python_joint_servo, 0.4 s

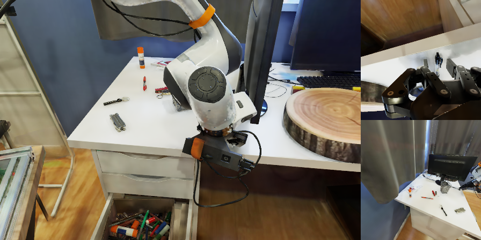R joints 51 53 -35 -113 120 142 -123, 601 197 14, 39 43 -82, -73 68 1, 42. Camera 310 -314 490, 23 79 -57, 96 -28 0
arm.servo_j([0.895, 0.929, -0.608, -1.976, 2.089, 2.478, -2.144])
arm.gripper.move(0.042)

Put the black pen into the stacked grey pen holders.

arm.servo_j([0.894, 0.927, -0.609, -1.978, 2.095, 2.468, -2.165])
